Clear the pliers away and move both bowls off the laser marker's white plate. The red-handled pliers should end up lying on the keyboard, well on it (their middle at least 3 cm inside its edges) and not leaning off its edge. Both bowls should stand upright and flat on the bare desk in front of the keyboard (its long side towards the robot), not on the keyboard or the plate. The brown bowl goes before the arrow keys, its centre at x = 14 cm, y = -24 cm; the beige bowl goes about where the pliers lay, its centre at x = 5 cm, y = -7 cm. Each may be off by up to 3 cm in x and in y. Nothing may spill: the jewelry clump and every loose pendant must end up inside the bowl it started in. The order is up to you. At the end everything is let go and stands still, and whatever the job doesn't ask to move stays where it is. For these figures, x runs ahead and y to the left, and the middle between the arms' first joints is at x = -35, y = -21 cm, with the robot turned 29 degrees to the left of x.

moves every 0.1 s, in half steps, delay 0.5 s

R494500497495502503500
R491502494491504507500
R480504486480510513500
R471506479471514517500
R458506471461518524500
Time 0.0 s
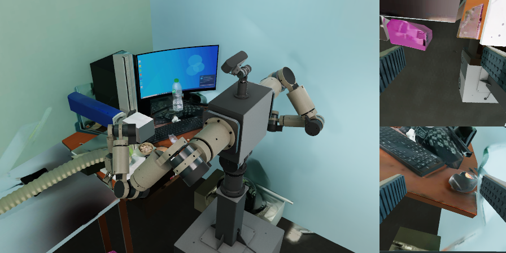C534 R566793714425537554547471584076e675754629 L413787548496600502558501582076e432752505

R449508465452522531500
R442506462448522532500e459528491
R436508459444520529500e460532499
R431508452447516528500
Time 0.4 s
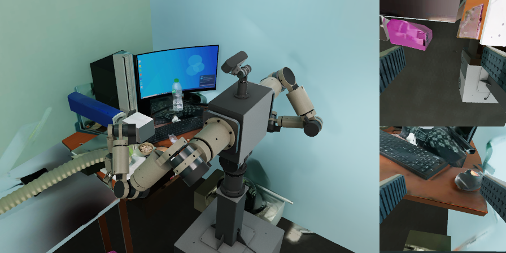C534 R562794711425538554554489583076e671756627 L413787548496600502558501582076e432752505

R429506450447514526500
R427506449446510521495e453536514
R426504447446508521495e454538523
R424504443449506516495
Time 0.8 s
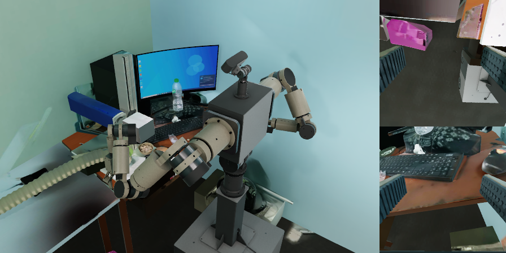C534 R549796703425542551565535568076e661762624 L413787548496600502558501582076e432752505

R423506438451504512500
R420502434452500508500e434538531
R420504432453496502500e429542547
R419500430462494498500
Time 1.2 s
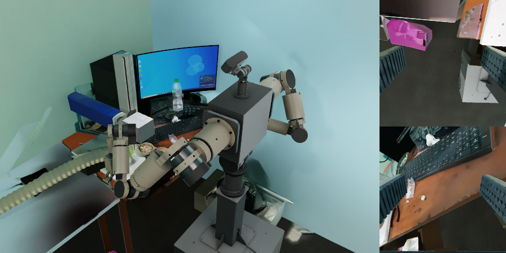C534 R533798691421548538561570538073e649769625 L413787548496600502558501582076e432752505

R417500425463494492500
R416496421468492486495e389514534
R418494419475492482495e385506544
R420492422488492476495
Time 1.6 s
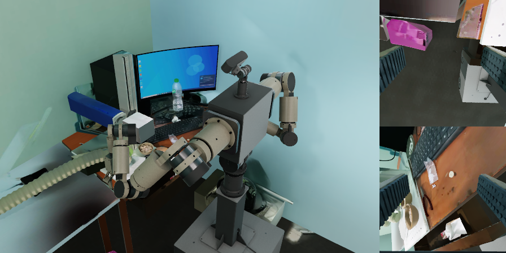C534 R516800676419555518557582508071e632776629 L413787548496600502558501582076e432752505

R421488418495492471500
R431488428502496474500e375474591
R441488441512500478500e384454586
R455492454514502480500
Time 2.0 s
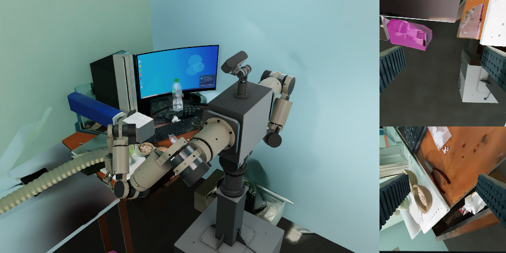C534 R498801657425567498566574491068e608778637 L413787548496600502558501582076e432752505

R463490467513504486500
R475494478508504491500
R485494491507502497500
R495498495
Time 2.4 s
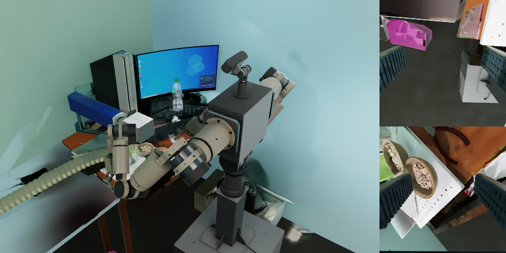C534 R483799640442581496581558493066e583772650 L413787548496600502558501582076e432752505

Re494494511
Re494496509
hold
hold
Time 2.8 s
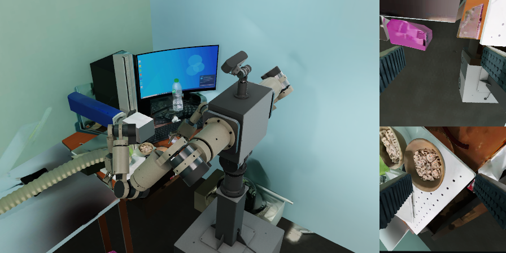C534 R478798634448585503585552495066e568763659 L413787548496600502558501582076e432752505

hold
hold
hold
R496508501500500500482
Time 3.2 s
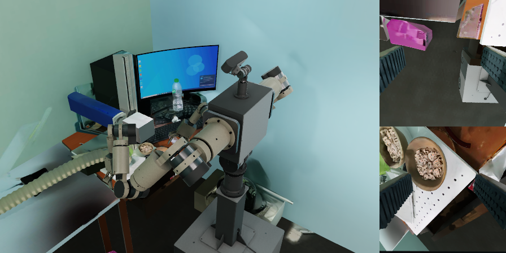C534 R478798634448585503585552495066e567761660 L413787548496600502558501582076e432752505

R489516502500500500482
R485528504500502498464
R481538503500500498475e489488529
R481536503500500500483e486486534
R480530509
R488522502
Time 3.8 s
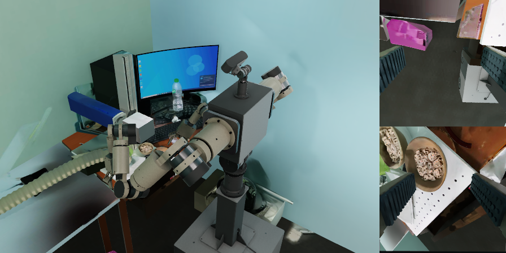C534 R476800634448585503585552495050e567761661 L413787548496600502558501582076e432752505

R492514501
R496506501500500500485e490486523
R500500500500500500485e487484528
R499500504502500500488
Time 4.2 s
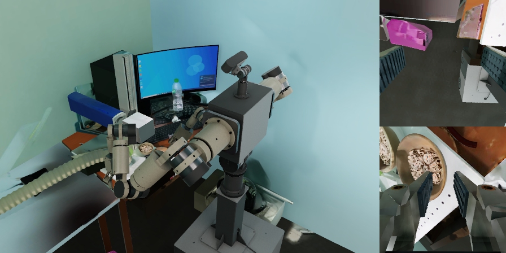C534 R472808635448586503585552494023e565759665 L413787548496600502558501582076e432752505

hold
R500500500500500500495
Re491488519
Re490486523
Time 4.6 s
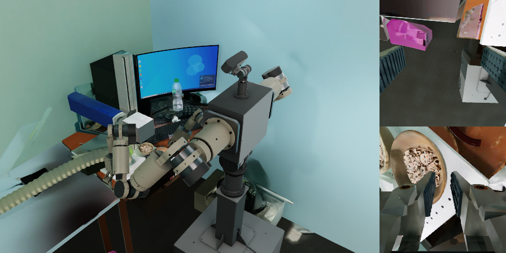C534 R471809635449586503586552494008e564758666 L413787548496600502558501582076e432752505

R499500504
R500496500
R500490500
R500482498
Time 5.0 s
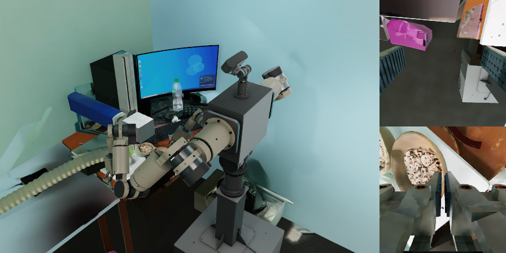C534 R471809634449586503586551494003e563757668 L413787548496600502558501582076e432752505

R500476498
R500482500e486480520
R500488500e488482520
R500494502
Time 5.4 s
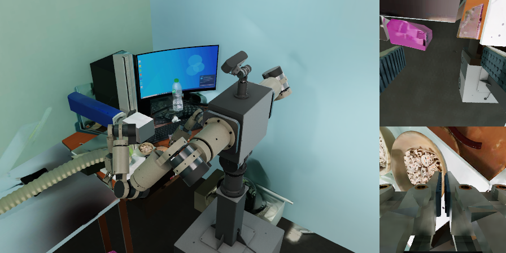C534 R471808635449586504585552494003e562755670 L413787548496600502558501582076e432752505

hold
hold
hold
R507502505
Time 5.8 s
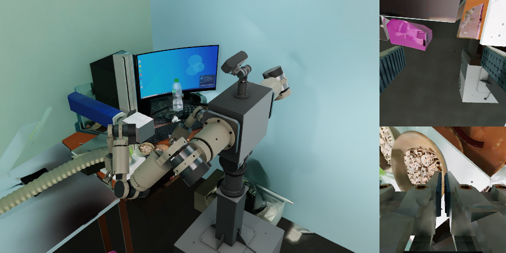C534 R471804635448586504585552494003e561753671 L413787548496600502558501582076e432752505

R512502510500504500498
R523502522500510500497
R533500532500512500497
R545502544500518500497
R554502554498522500497
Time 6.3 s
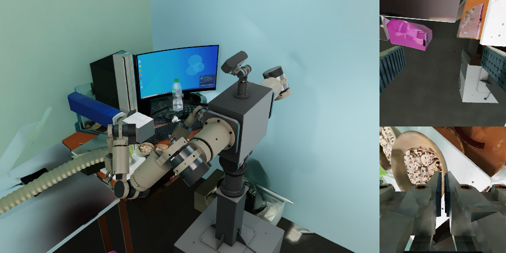C534 R472804635448586504585552494003e561753672 L413787548496600502558501582076e432752505

R561502559498524500497
R566504564500526500497
R566504564500524500497
R567502562500524498497
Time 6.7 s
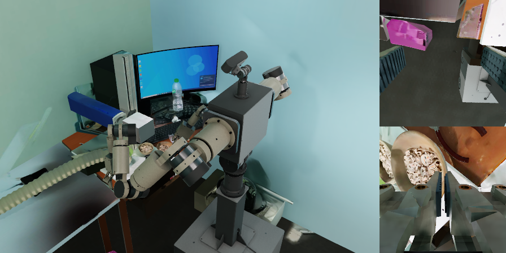C534 R479804643449585509584552485003e565757676 L413787548496600502558501582076e432752505

R567502562500526498497
R564502564500524500497
R564504564500524500497e550534506
R567504562500526500497e551534498
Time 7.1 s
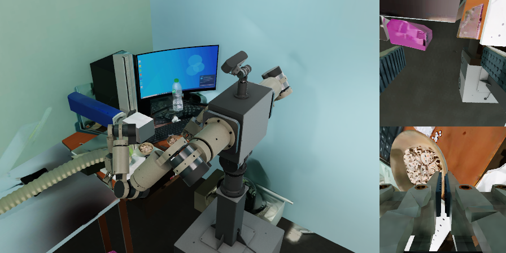C534 R493804657452585519579552469003e573764682 L413787548496600502558501582076e432752505

R564506555498524500497
R558504554498522500497
R547512544500518500497
R537520535500514500497e541520497
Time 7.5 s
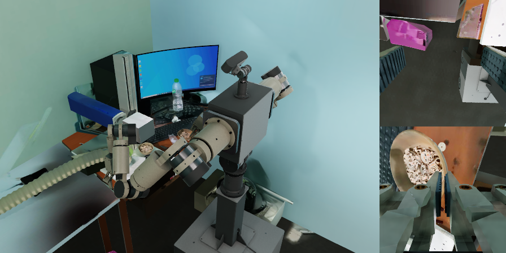C534 R508804672457585529571552453003e582770686 L413787548496600502558501582076e432752505

R523528520500508500497e538520490
R511534508
R506526503
R502516498
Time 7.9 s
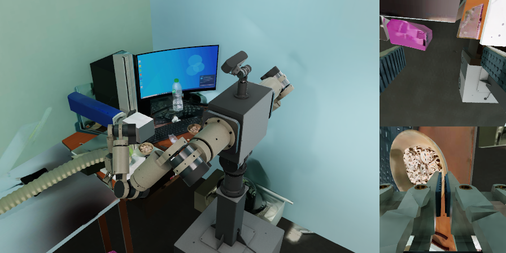C534 R520806685463586535562552441003e591775687 L413787548496600502558501582076e432752505

R498506498500500500514
R498500498500500500509
R498500498500498500517e502504490
R498502498500498500510e504506488
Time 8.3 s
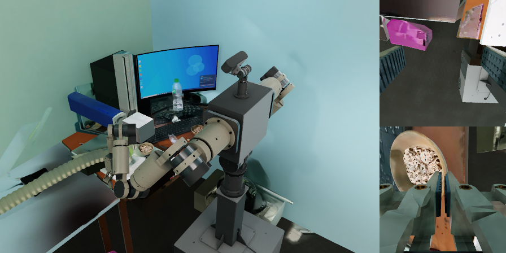C534 R524812688464586537560552439003e598778687 L413787548496600502558501582076e432752505

R499502496498500500507
R499500496
hold
hold
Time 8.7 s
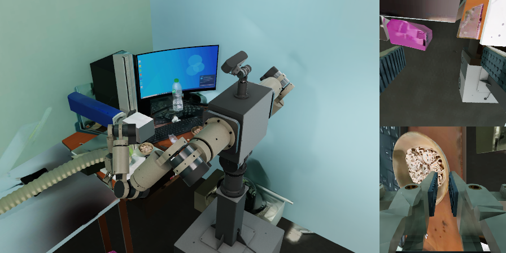C534 R524812688464586537560552439015e599778686 L413787548496600502558501582076e432752505

hold
hold
hold
R505490497
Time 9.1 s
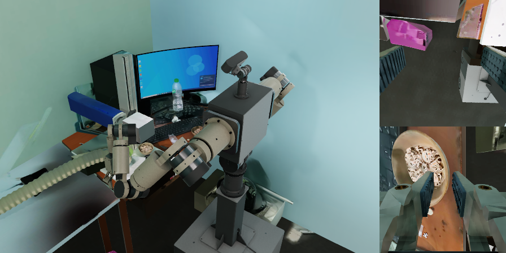C534 R524813688464586537560551438021e599779685 L413787548496600502558501582076e432752505

R508480491
R507468483500502502505
R506460477498504502505
R481472468489518504507e463498445
R458486462481530507505e455494432
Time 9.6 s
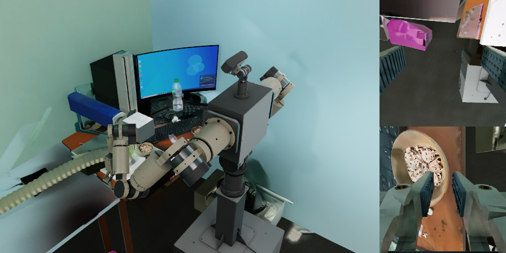C534 R524812687464586537560551438021e598779684 L413787548496600502558501582076e432752505

R441498454474538508508
R423502453472546511506
R419504452472548511510
R417504450470550511507
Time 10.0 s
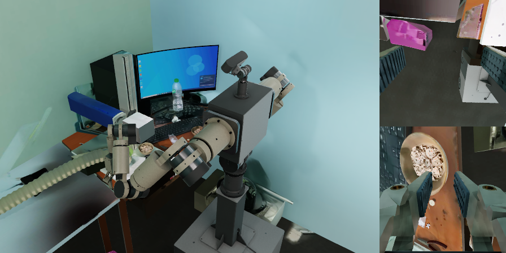C534 R524805683465586536554550432027e592777678 L413787548496600502558501582076e432752505

R418504448470550511510
R418504448470548509507e443452490
R426504455472544509508e445450525
R433500466478540509505
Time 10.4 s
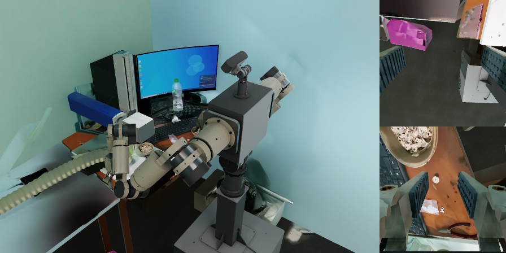C534 R508805673470591528523536410036e580772665 L413787548496600502558501582076e432752505

R446502473483532507506
R457500479487524506500
R472500485491516503500e479472519
R485498493496510501500
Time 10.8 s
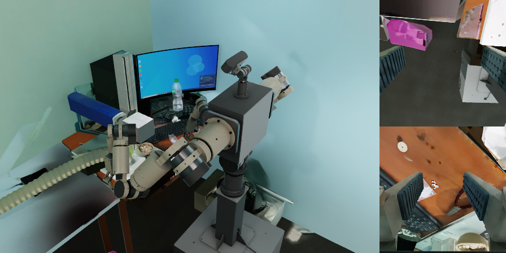C534 R490807661471594517484513402047e568763661 L413787548496600502558501582076e432752505

R494500499
hold
hold
hold
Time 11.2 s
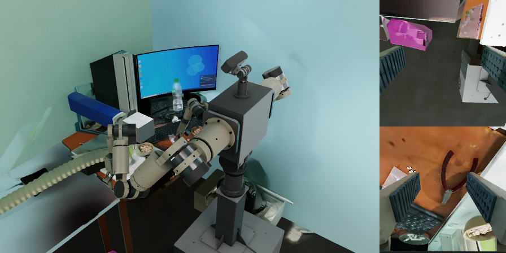C534 R480807656470595512465501406052e562756664 L413787548496600502558501582076e432752505

R493508503500500500492
R487516506500502502492
R484524510500502500478
R482532513500504500483e491486515
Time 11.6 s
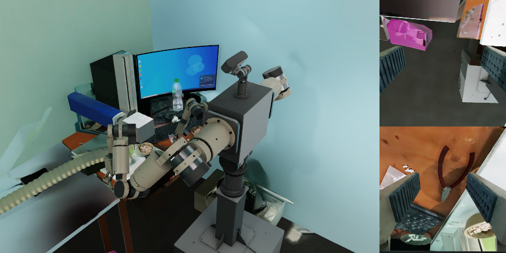C534 R480807656470595512463500407052e560754665 L413787548496600502558501582076e432752505

R486530510500502500486e495490515
R495528507502500500495
R498524502
R502522500
R502514502e498494514
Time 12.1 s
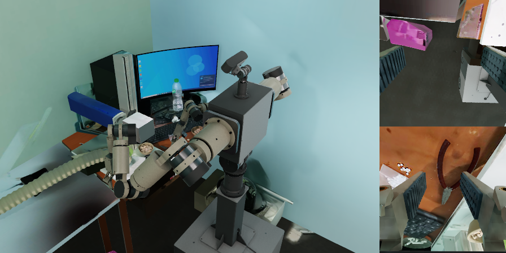C534 R476813657470594512461499408030e560753665 L413787548496600502558501582076e432752505

R500506502e493490517
R499500504500500500474
R500500500500500500474
R500500500500500500486
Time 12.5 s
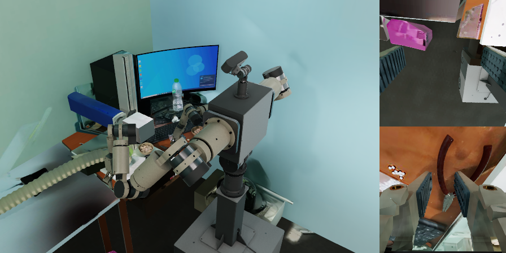C534 R475818658469594513461500408025e560753667 L413787548496600502558501582076e432752505

R500502500500500498486
R500494500500500498486e492486513
R500484500e492486521
R497468504
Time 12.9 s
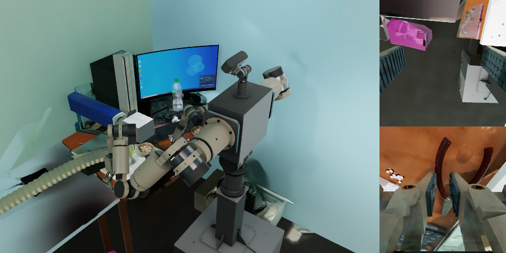C534 R475819658469594513461500408014e560752669 L413787548496600502558501582076e432752505

R500456500
R500464500
R498476500
R498488500
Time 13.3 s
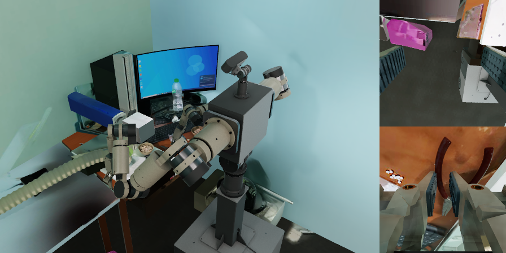C534 R475817658470595513461500408014e559750670 L413787548496600502558501582076e432752505

hold
hold
hold
R503500509
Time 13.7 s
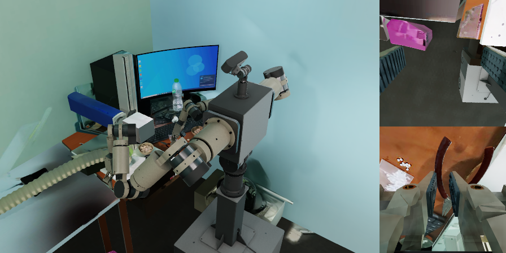C534 R475810658470595513461500408014e557748672 L413787548496600502558501582076e432752505

R505500517500496502490
R510498536500490500490
R515498553500486500490
R518498572500480500490
R524498587500478500490
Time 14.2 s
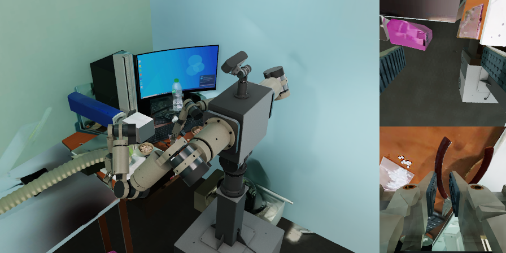C534 R475809659470595513461500408014e558748674 L413787548496600502558501582076e432752505

R527496596500478500490
R528496600500474500490
R527494602500474500490e542514554
R527496602500476500490e537512543
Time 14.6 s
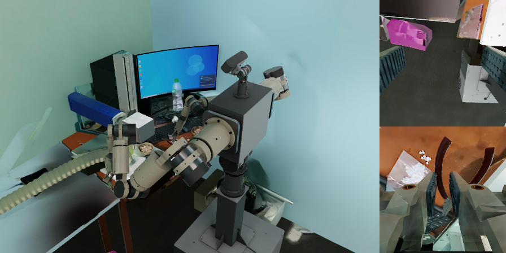C534 R479809670469595509473500404014e562750684 L413787548496600502558501582076e432752505

R527498594500476502490
R527496594500478500490
R521502579500482500490
R515506565500484500490e513498516
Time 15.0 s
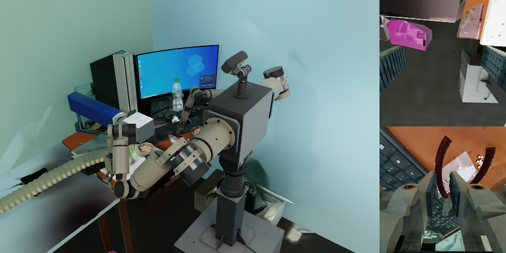C534 R485808692468595503493500400014e570752700 L413787548496600502558501582076e432752505

R512518547500490500490e508506503
R508526526500494500490
R506524513
R501518504
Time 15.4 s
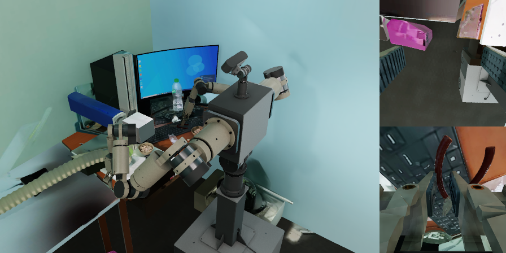C534 R490808711467594496510500401014e577752709 L413787548496600502558501582076e432752505

R500508500500500500514
R500500500500500500514
R500500500500500500511
Re498510489
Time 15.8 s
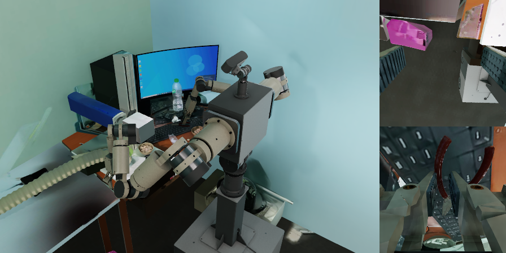C534 R492812718468595495516500401014e579752710 L413787548496600502558501582076e432752505

Re498510489
hold
hold
hold
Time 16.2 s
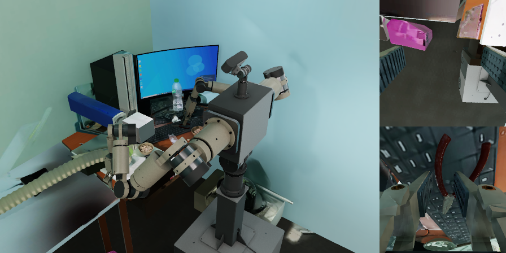C534 R492813718468595495516500401026e579753710 L413787548496600502558501582076e432752505

hold
hold
hold
hold
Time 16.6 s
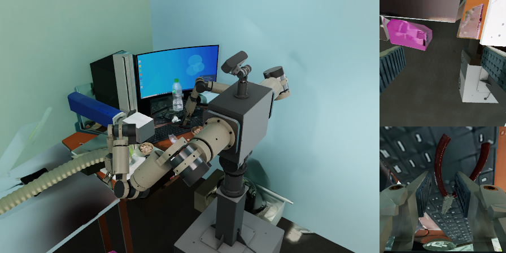C534 R492813718468595495516500401026e578753709 L413787548496600502558501582076e432752505

R504492501 L508504503500504498500
R506482501 L515508505499506496500
R512462500 L531516511497514493500e490490484
R520444499500502500500 L546524516497522491500e489488480
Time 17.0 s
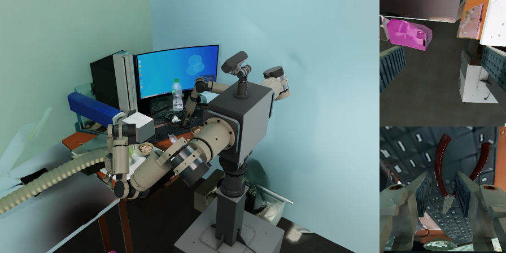C534 R492813718468595495516500401026e578754709 L413787548496600502558501582076e432753505

R524432490500510502514 L562530517495530491500
R528428480500516502514e497508493 L579536525496538489500
R523442482500514500518e490508484 L586538533496544489500e502502514
R514454480500512502511 L589536535495548491500e497494520
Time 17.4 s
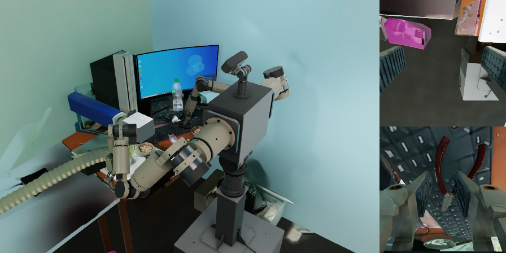C534 R494809718468595495516500401026e579753710 L417789550500600501563499577076e432753505

R510468488500508502510 L585530537497548495500
R505482493500504500505 L585526547500546498500
R503492496 L584522555504546501495
L583518563506546501495e531514566
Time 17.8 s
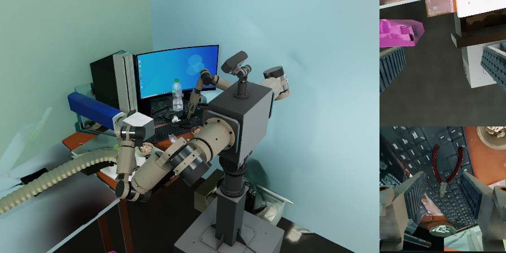C534 R500794715468595498507500400042e579753710 L434797555508600497582495556076e433754507

Re494506489 L577512574506542503495
Re492508487 L569508583507540507500
L557502593510536512500
L548500601512530514500e585522583
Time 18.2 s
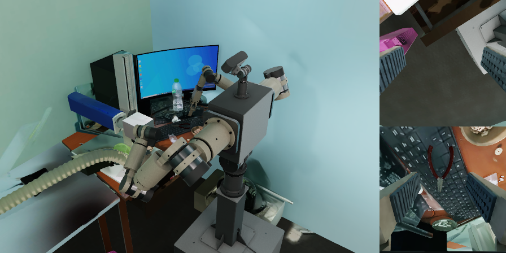C534 R501790713467594499503500400052e578753709 L453803565507600494597494523076e436756518

L532496609513524518500e608532581
L524494613513520520500
L500492611514514523500
L481490610518506525500
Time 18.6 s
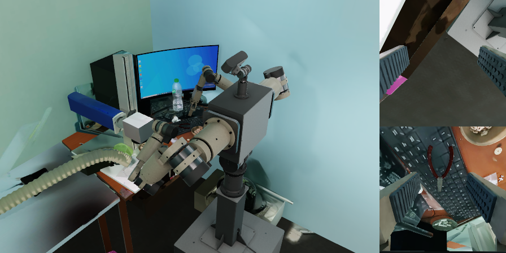C534 R501790713467594499503500400052e577754708 L468805584500600499600500492071e447757534

L464488604520500524495
Re494506487 L453488598523496522495
Re492506487 L448484580523492518495
L453482565524490512500
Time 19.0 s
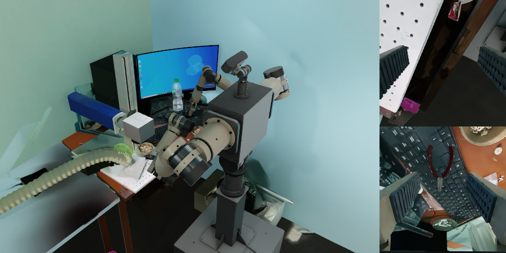C534 R501790713467594499503500400052e577754708 L471804609484598511596518477071e464759549

L459484552523490508500e511508498
L467488537517492505500e517514497
L482494523512494502500
L490496512508496501500
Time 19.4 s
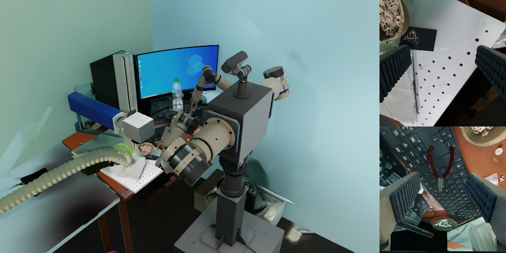C534 R501790713467594499503500400052e577755707 L461801631467590527591538485067e471758554

L495498505
hold
hold
hold
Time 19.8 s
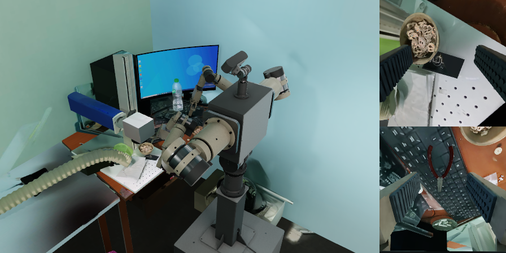C534 R501790713467594499503500400052e577755707 L454798640461584537590543497066e471758554

L495510505500500500485
L490518511500500500485
L485528516498500500467
L480538521498500500475e514502502
L481536517500500500481e516506501
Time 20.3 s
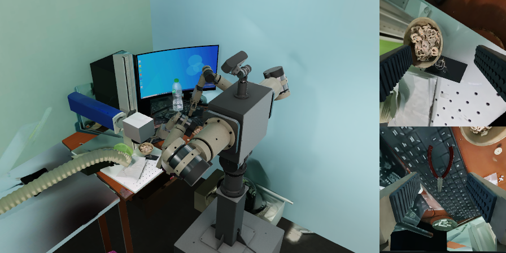C534 R501790713467594499503500400052e576755706 L453798641460583538590544498066e471758554

L486534514500500500494
L488524510
L493516507
L497508504500500500486
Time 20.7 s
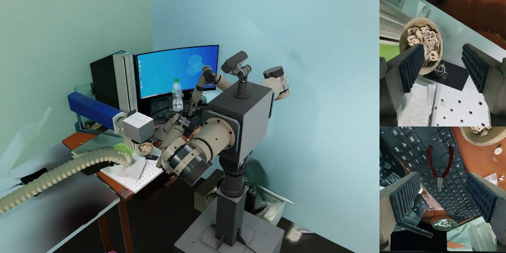C534 R501790713467594499503500400052e576755706 L449804645460583538590544498029e472758554

L500500500500500500486
L500498500500500500489
Le514506500
L500500500500500500494e514506500
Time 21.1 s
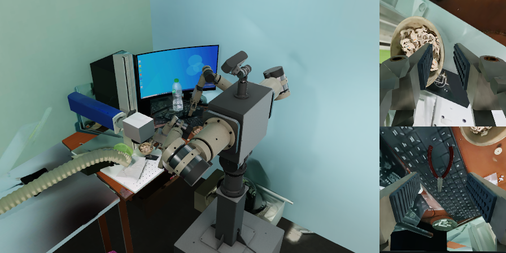C534 R501790713467594499503500400052e576755706 L447810647460583538590544498024e473759555

L502502500500500498495
hold
hold
L500496500
